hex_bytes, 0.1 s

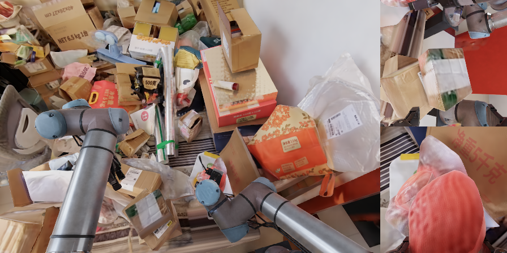R 85 869 230, 14 96 26, 89 -1 -45, 83. L -263 652 199, 40 66 -64, 22 -75 -63, 88. Camera 1095, -2 82 57, 100 2 0

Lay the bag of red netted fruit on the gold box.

8EF7BD6FE7E4824848826800800800800800800000
